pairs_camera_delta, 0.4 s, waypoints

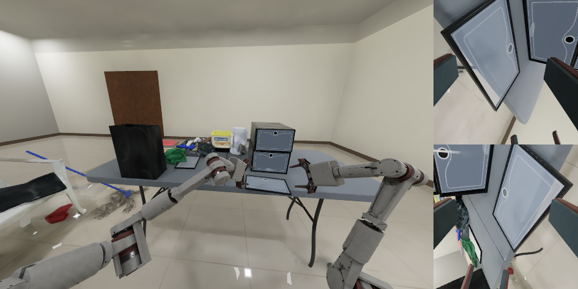R 355 148 638, -25 28 93, 14 96 -25, 78. L 161 154 683, 56 34 76, 35 -92 16, 74. Base. Camera 428, 1 -96 -28

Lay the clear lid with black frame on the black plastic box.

R: position x=-3 y=+19 z=+4 rotation rx=+5.5 ry=-2.3 rz=+1.5 grip=-10 | L: position x=+0 y=+14 z=+3 rotation rx=+4.2 ry=+3.3 rz=-3.3 grip=-4 | base forward=+0 left=+0 turn_left=+0.0
